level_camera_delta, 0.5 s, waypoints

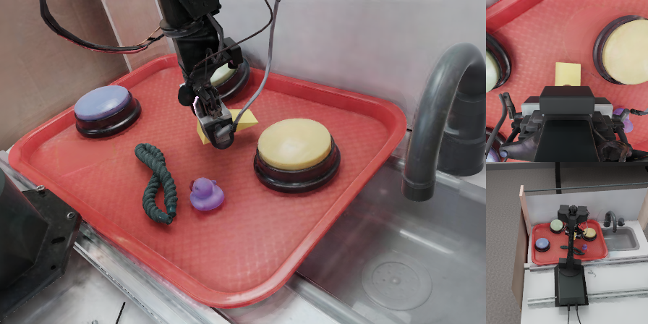R -83 253 389, 1 100 2, 38 1 -92, 30. Camera 302, -11 63 77, 98 18 0

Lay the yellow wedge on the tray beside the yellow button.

R504524498499500502511
